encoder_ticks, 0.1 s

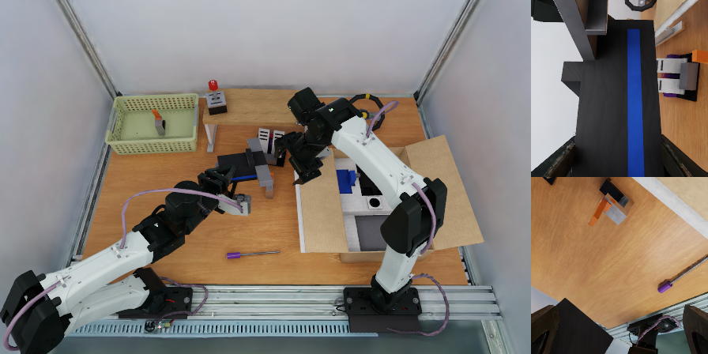R joints 33 103 103 -76 -19 90, 291 -48 221, 3 41 -91, -81 -52 -26, 83. L joints -45 52 29 9 -12 79, 266 91 236, 82 -52 -24, -28 1 -96, 46. Camera -167 3 961, 50 0 -86, 0 -100 0
2428,3217,3226,1187,1836,3078,83,1535,2645,2379,2153,1908,2943,46

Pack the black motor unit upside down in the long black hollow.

2367,3222,3267,1123,1677,3111,84,1421,2723,2435,2093,1704,3042,30
